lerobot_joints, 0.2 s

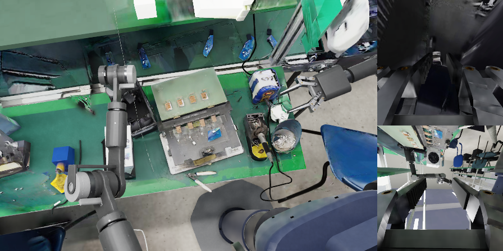R joints -85 43 79 -107 129 70 94, 368 -174 296, 1 99 -10, -99 0 -11, 52. L joints 17 83 141 37 127 87 141, 684 274 31, 14 -12 -98, -28 95 -15, 31. Camera 183 230 1226, 24 -10 -97, -38 -92 0
{"right_j1.pos": -84.9, "right_j2.pos": 42.7, "right_j3.pos": 78.7, "right_j4.pos": -107.0, "right_j5.pos": 128.8, "right_j6.pos": 70.3, "right_j7.pos": 94.3, "right_grip.pos": 70, "left_j1.pos": 16.7, "left_j2.pos": 83.5, "left_j3.pos": 140.7, "left_j4.pos": 36.6, "left_j5.pos": 126.9, "left_j6.pos": 86.6, "left_j7.pos": 140.9, "left_grip.pos": 41}

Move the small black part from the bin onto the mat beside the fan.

{"right_j1.pos": -84.9, "right_j2.pos": 42.7, "right_j3.pos": 78.7, "right_j4.pos": -107.0, "right_j5.pos": 128.8, "right_j6.pos": 70.3, "right_j7.pos": 94.3, "right_grip.pos": 72, "left_j1.pos": 16.7, "left_j2.pos": 83.8, "left_j3.pos": 140.8, "left_j4.pos": 36.3, "left_j5.pos": 126.9, "left_j6.pos": 86.2, "left_j7.pos": 140.8, "left_grip.pos": 43}
